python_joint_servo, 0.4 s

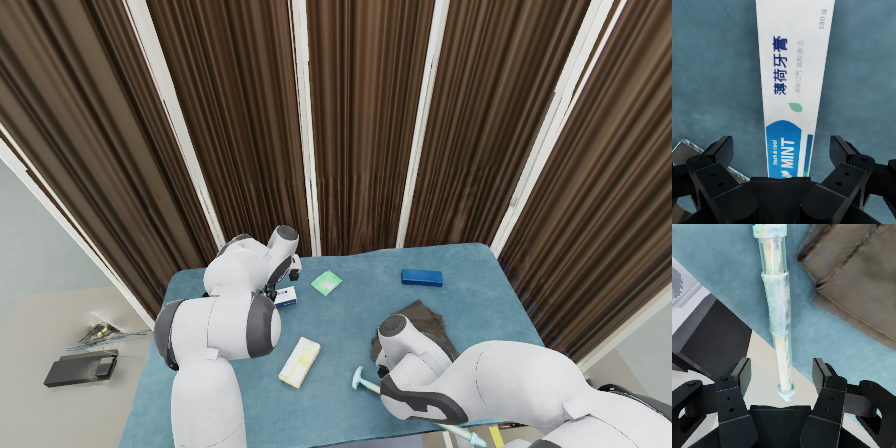R joints 30 -18 -12 -168 -24 129 -63, 249 -208 109, -20 -34 -92, 84 -55 2, 55. L joints 0 32 -2 -106 31 133 4, 636 288 88, 0 36 -93, -96 -26 -11, 85. Camera -77 33 1138, 71 -1 -71, -3 -100 -1
right.servo_j([0.530, -0.309, -0.203, -2.924, -0.416, 2.256, -1.108])
right.gripper.move(0.055)
left.servo_j([-0.004, 0.555, -0.030, -1.851, 0.538, 2.319, 0.076])
left.gripper.move(0.085)

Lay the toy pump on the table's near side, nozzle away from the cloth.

right.servo_j([0.533, -0.233, -0.208, -2.928, -0.448, 2.323, -1.140])
left.servo_j([-0.004, 0.555, -0.030, -1.849, 0.538, 2.320, 0.076])
